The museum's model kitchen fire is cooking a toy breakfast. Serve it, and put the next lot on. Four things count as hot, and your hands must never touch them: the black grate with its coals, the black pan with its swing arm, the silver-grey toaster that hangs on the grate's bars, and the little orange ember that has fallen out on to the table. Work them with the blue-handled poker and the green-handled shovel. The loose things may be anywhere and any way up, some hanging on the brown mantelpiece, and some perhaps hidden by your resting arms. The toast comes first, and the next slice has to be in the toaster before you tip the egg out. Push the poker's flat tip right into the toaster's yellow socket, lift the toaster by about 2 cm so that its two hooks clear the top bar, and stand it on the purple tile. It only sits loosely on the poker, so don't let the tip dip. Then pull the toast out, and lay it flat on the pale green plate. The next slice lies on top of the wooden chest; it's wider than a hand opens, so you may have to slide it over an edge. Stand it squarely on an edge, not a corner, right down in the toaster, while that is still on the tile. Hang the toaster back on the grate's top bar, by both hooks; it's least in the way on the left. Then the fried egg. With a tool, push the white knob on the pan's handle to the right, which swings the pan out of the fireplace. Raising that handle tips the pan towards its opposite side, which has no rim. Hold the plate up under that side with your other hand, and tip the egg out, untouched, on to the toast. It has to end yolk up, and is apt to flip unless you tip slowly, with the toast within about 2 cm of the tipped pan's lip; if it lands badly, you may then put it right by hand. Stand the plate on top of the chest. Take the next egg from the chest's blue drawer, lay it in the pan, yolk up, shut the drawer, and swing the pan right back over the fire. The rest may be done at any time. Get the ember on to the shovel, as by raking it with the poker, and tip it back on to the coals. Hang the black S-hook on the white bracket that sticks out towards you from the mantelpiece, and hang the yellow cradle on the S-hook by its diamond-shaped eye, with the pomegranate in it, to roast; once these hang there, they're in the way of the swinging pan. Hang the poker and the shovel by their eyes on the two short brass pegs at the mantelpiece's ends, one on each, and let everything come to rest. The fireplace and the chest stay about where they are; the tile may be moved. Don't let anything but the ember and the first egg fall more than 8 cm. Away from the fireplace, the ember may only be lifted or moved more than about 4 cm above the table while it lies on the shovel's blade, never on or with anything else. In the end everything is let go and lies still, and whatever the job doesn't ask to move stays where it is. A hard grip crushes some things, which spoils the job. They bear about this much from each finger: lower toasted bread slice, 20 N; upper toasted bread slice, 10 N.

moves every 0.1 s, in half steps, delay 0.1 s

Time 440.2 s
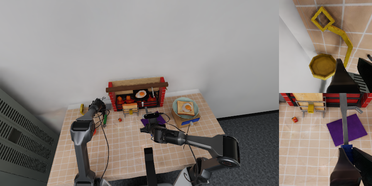C549 R509684350487579560598503518018 L394718397444580521498524403031

L486532499
L488528497
L490522497
L492520497
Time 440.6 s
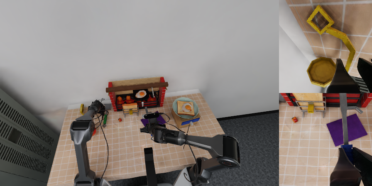C549 R509684350487579560598503518018 L392722398445581522497524403031

L492520497
L492520499
L490520499
L494514500
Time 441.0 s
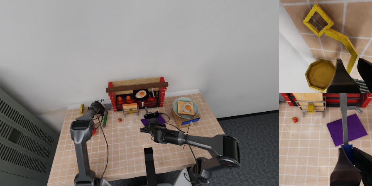C549 R509684350487579560598503518018 L391725398445581521497524403031

L498508500
hold
hold
hold
L500502500502498498468
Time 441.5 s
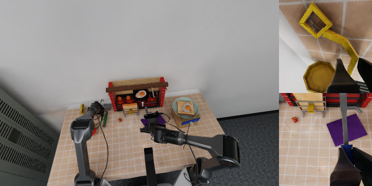C549 R509684350487579560598503518018 L390726398445581521497523403031

L500502500500498498468
L500502498500500498482
L500500498500500500491
L500474498500500498491
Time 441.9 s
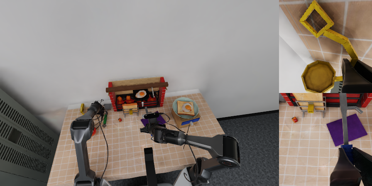C549 R509684350487579560598503518018 L390726398445581521498524403009

L500448496500500498491
L502422496502498496491
L504396500508498495491
L509410513534494481491
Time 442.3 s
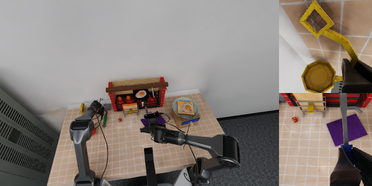C549 R509684350487579560598503518018 L391722397447582521497523403009

L516436521555490466491
L518466523568484455491
L520482526572482449491
L514472523572480447491
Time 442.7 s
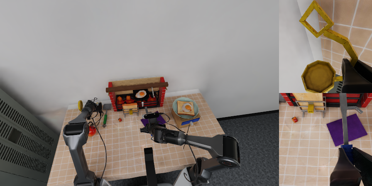C549 R509684350487579560598503518018 L392715399459583537509545411009

L506456523574480448491
L500444524573480443491
L500438524569482441491
L500442526560484444491
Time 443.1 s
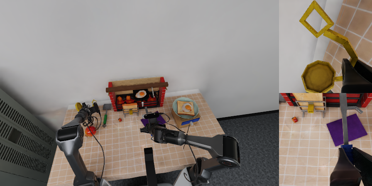C549 R509684350487579560598503518018 L392714400475575561537565434009

L506450523544488453491
L508456523540490449491
L512462521539492441491
L512468523542490429491
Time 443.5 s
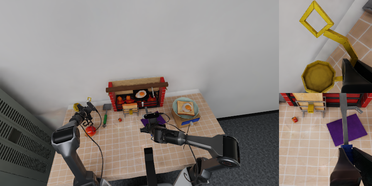C549 R509684350487579560598503518018 L391711402488565575562564455009

L512476521538490423491
L515480517534490420491
L513478513532492420491
L511476511530494420491
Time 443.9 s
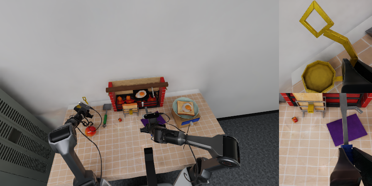C549 R509684350487579560598503518018 L391710404505552585587539471009

L507472509527496432491
L506470504523498442491
L506468506517500465491
L506468506513502483491
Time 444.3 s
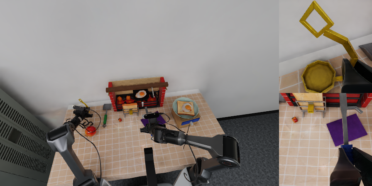C549 R509684350487579560598503518018 L392711405517540590598506479009

L503470508512502495491
L503470508512502501491
L501470508510502501491
L501470508510502501491
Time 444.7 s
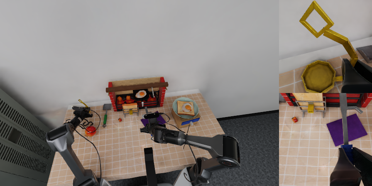C549 R509684350487579560598503518018 L392711404519538590598501479009

L501470508510500501491
L501470508510500501491
L501470508510500501491
L499470508510500501491
L501470508510500501491
L501470508510500501491
L501470508510502501491
L500476506512500501491
L500484502512500501491
L500488500512500501491
L500490500510500499491
L498486502510500499491
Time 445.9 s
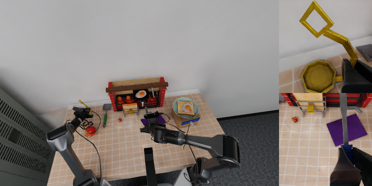C549 R509684350487579560598503518018 L392712404519537591598502478009

L498490500510500499491
L498496498510498501491
L498496498508498501491
L498494500506498500491
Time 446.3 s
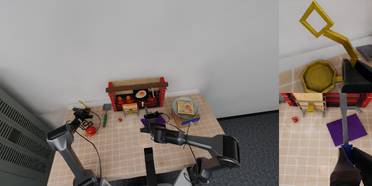C549 R509684350487579560598503518018 L392713404520535591598502478009

L498494500
L498494500
L498494500
L498494500
L498494500
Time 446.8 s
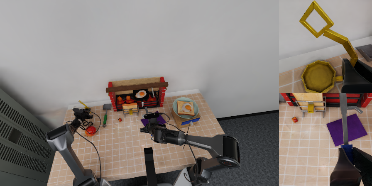C549 R509684350487579560598503518018 L392713404520534592598502478009

L498494500
L498494502
L498494502
L500494502
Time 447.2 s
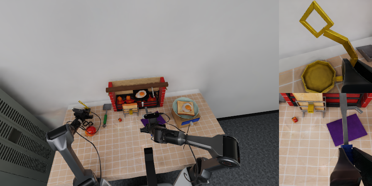C549 R509684350487579560598503518018 L392713403519534592598502479009

L500494502
L500494502
L500494502
L500494502502500500540
L500496502502500500540
L500496502502500500540
L500498500500500498540
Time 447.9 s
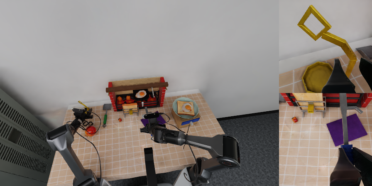C549 R509684350487579560598503518018 L392712404519533593598503479045

L500500500498500498540
L498502500498500498529
L498502500498500500512
hold
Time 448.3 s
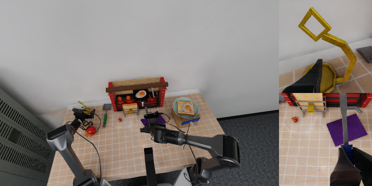C549 R509684350487579560598503518018 L392712404519532593598503479094

hold
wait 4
L496494476
L490486449
L486476427498498498500
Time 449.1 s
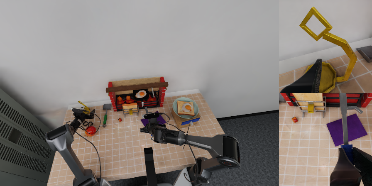C549 R509684350487579560598503518018 L391711402519533593598503479095

L486466419498498496500
L495438431496488474500
L504412444492478453500
L517396461489466435500
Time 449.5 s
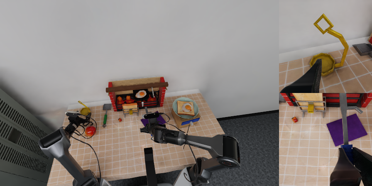C549 R509684350487579560598503518018 L388704391517533593599496483095

L520398469483458429500
L529422456479454436500
L539442439476454446500
L541500405467466485500
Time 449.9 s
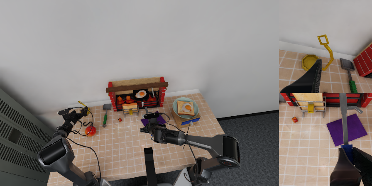C549 R509684350487579560598503518018 L391686385507535593592462507095

L539548383458480519500
L536592374454500547500
L531612378452516556500
L528610398456526553500
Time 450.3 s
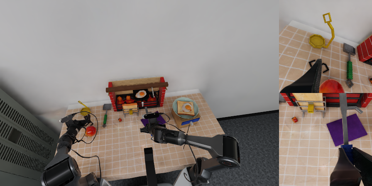C549 R509684350487579560598503518018 L397691367494553585593472524095

L527600414460532545500
L525580436471528532500
L524566452478526524500
L516540471487516515500
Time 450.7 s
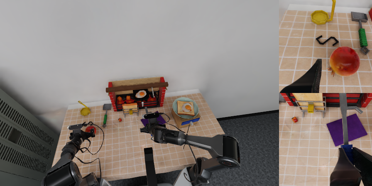C549 R509684350487579560598503518018 L402706354493567574599497511095

L509524485492508505500
L505516492494502500500
L505514492
L505514492
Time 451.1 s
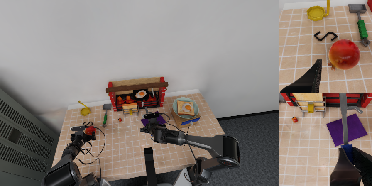C549 R509684350487579560598503518018 L403708352494568573600503506095

L502512494
L502512494
L504512494
L504512494
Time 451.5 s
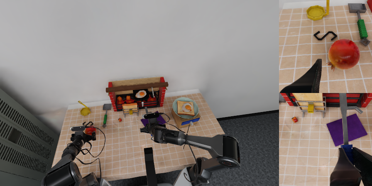C549 R509684350487579560598503518018 L403708352494569573600502506095

L502512494
L502512494
L502512494
L502512494
L502512494
L504524506
L507538517
L506546527496500498500
L504544530
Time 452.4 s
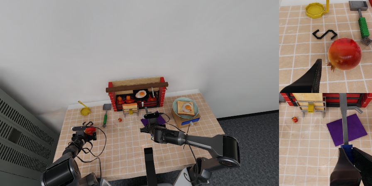C549 R509684350487579560598503518018 L403712353495570571600502506095

L504528524
L504522526
L504520526
L504522526
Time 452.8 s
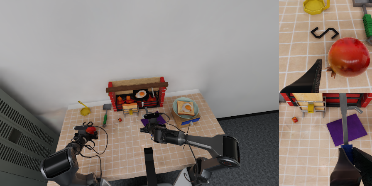C549 R509684350487579560598503518018 L403717357494571570600501507095

L504516520
L505514516
L505514516
L505514516
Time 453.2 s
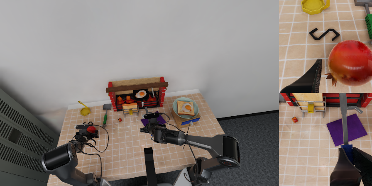C549 R509684350487579560598503518018 L403719359495571570600501507095

L503514518
L503514516
L505510512
L505506508
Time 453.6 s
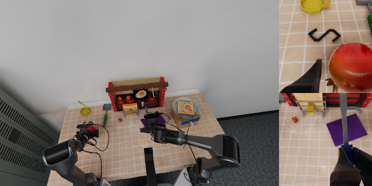C549 R509684350487579560598503518018 L403722361495571570600501507095

L506502504
L506502504
L506502504
L506502504
L504502502
L504502502
L504502502
L504502502
L504502502
L504502502
L504502502
L504502502500502498494
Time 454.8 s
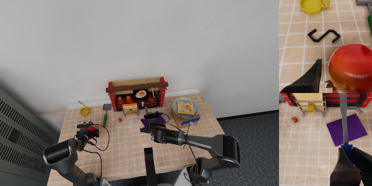C549 R509684350487579560598503518018 L403722362495571571600501507095

L504502502500502498494
L504502502500502500489
L504502502500502500489
L504502500500502500489
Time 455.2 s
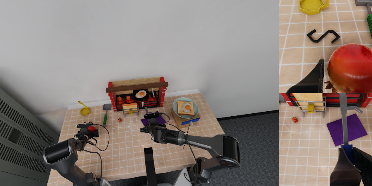C549 R509684350487579560598503518018 L403722362495571571600501506084

L502502500500502500489
L502502500500502500489
L502502500500502500489
L504502500500502500489
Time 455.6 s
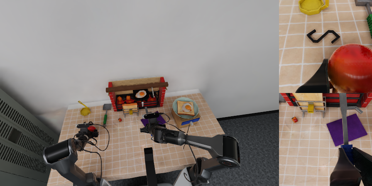C549 R509684350487579560598503518018 L403722362495570571600501506074

L504502500500502500494
L504502500500502500494
L504502500500502500494
L502502500500502500504
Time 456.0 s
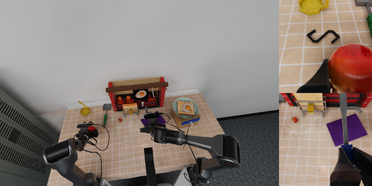C549 R509684350487579560598503518018 L403722362495570571600501506073

hold
hold
L502474500
L502446498
L496428498498498502500
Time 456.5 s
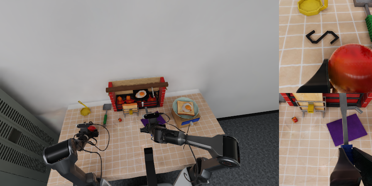C549 R509684350487579560598503518018 L404720363497570571600500505073

L488426497498496504500
L461430509494488520500
L436430521493482536500
L417446534480478551500
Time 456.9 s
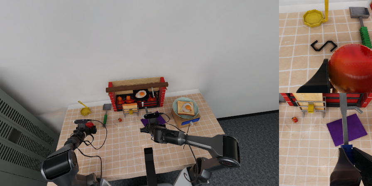C549 R509684350487579560598503518018 L402709364492570571600505506073

L417464540470480556500
L433488533454486545500
L448510522444492530500
L458512519445500510500
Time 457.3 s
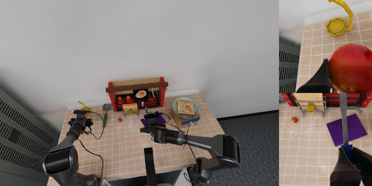C549 R509684350487579560598503518018 L390702373467574558594534510073

L462506521450506494500
L455500535463516481500
L445498542472520472500
L442510552485530463500
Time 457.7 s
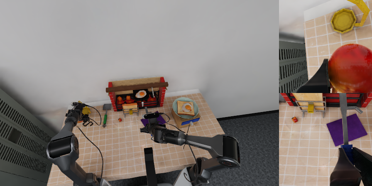C549 R509684350487579560598503518018 L382703380470586541594534497073

L445522560495538458500
L455536569512548453500
L462542577524554450500
L468536574538552455500
